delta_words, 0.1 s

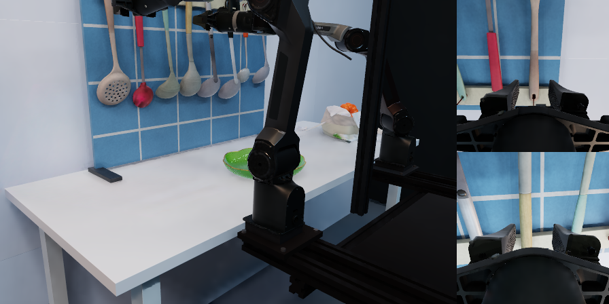R -80 -81 1205, -80 -5 60, -60 -3 -80, 46. L -258 -92 1003, -68 15 71, -72 1 -69, 46. Camera 358, 0 27 96, 100 -1 0

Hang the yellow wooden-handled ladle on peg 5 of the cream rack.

R close 1 L right 3 down 3 near 4 tipaway 0 open 1
